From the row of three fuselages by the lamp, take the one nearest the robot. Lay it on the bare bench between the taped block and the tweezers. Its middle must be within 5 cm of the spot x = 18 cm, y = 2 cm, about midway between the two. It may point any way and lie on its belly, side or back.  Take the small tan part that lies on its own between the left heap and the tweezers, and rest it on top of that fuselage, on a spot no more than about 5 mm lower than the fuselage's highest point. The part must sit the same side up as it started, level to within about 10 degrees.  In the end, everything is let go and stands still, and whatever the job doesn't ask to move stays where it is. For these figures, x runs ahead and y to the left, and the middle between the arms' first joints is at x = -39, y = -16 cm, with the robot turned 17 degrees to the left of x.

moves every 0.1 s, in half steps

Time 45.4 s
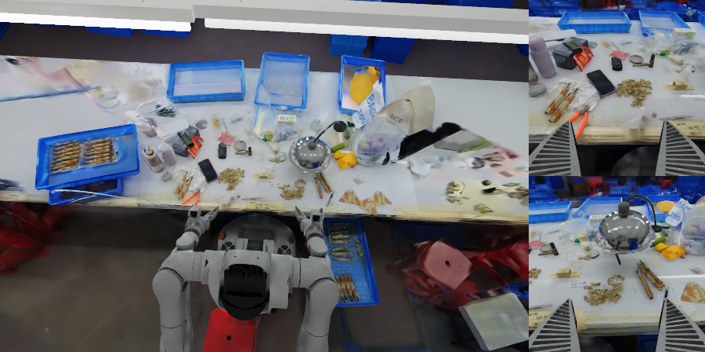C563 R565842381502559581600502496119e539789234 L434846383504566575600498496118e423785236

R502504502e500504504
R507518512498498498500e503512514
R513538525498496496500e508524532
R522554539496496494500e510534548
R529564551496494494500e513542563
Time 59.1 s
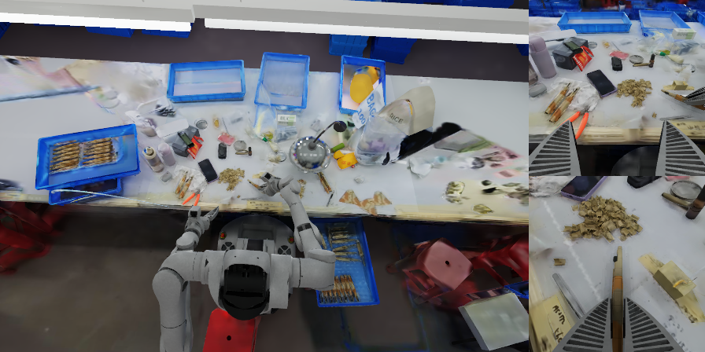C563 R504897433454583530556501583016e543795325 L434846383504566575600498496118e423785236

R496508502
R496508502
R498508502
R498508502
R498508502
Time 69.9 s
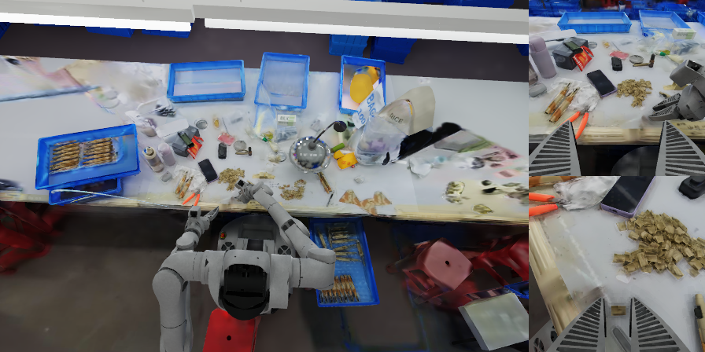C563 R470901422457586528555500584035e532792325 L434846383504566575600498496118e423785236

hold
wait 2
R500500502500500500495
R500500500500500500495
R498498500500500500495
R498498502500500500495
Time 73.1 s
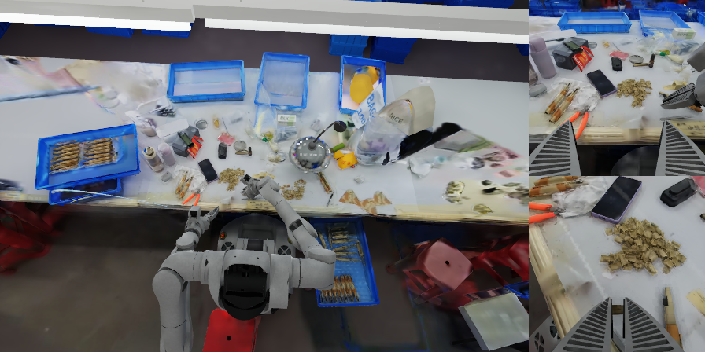C563 R480891426456586528555501583015e541794326 L434846383504566575600498496118e423785236

R588452534
R586450536
R586448538502504498500
R572456530
R555462523
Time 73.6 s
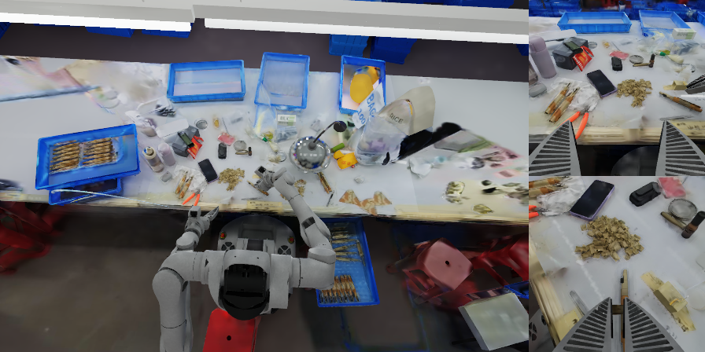C563 R499880433458586529557500582015e553794328 L434846383504566575600498496118e423785236

R529478515
R510488509
R500494504
R500494504
R500494504
R500494502
R498496502
R498496502
R500496502
R500496502
R498496502
R498496502
R498496502
hold
R500498502
R498498502
hold
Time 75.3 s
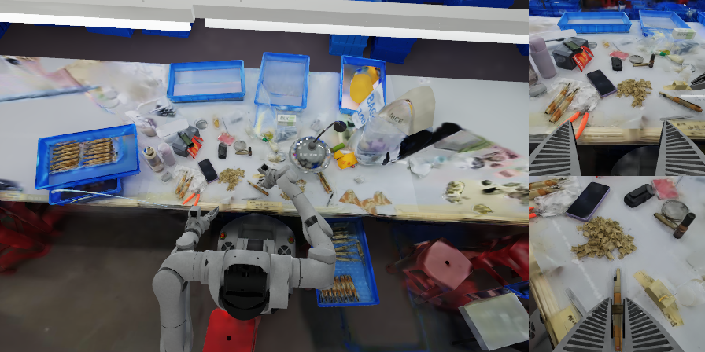C563 R502878434458586529557500582015e555793329 L434846383504566575600498496118e423785236

hold
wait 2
R500504500
R500508500
R500508502
R500508502
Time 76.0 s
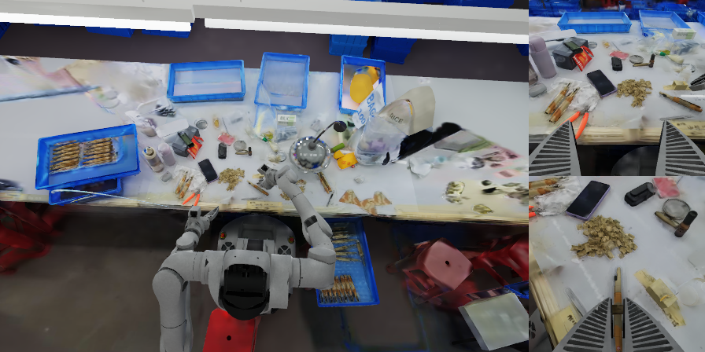C563 R502880434458586529557500582015e554793329 L434846383504566575600498496118e423785236

R500508502
R500510502
R500510500
R500510500
R500512500
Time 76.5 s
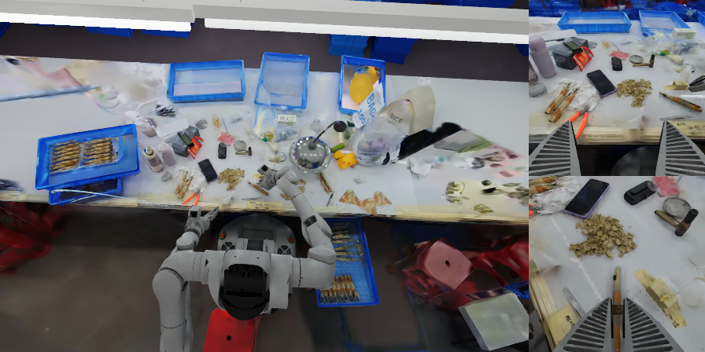C563 R502881434458586529557500582015e554793329 L434846383504566575600498496118e423785236

R500512500
R500512498
R500512498
R500512498
R500514498
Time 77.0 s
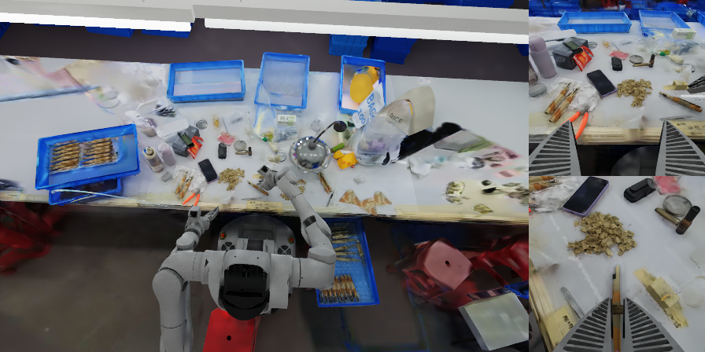C563 R502884435458586529557500582015e553793329 L434846383504566575600498496118e423785236

R500514498
R498512498
R498512498
R500512498
R500512498
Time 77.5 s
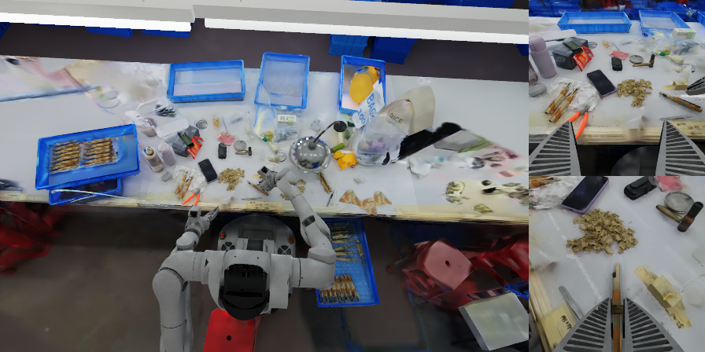C563 R502886435458586529557500582015e552793329 L434846383504566575600498496118e423785236

R500512498
R500512498
R500514498
R498514498
R498512498
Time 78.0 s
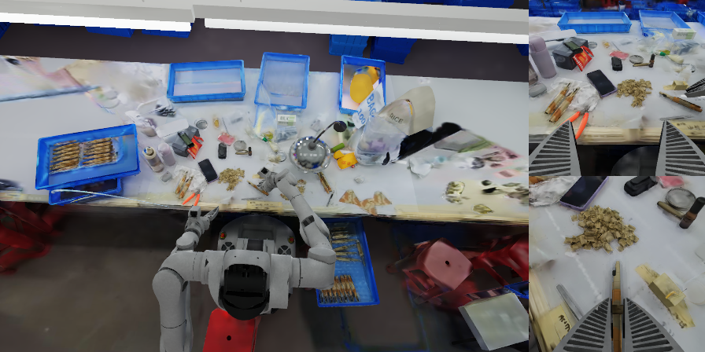C563 R502889435458586529557500582015e551793329 L434846383504566575600498496118e423785236

R500510498
R500512498
R500512498
R498512498
R498512498
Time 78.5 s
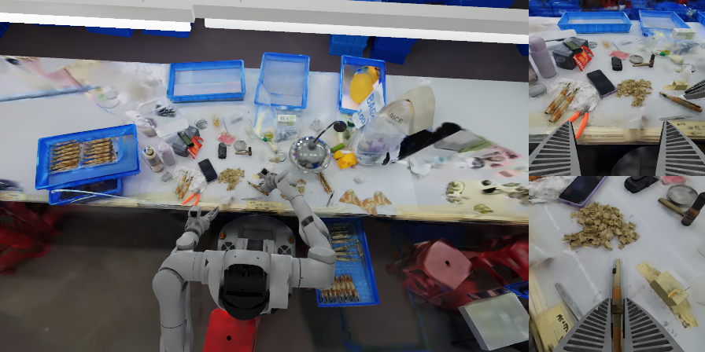C563 R502891434458586529557500582015e551793329 L434846383504566575600498496118e423785236

R498510500
R500510500
R500510502
R500510502
R498508500
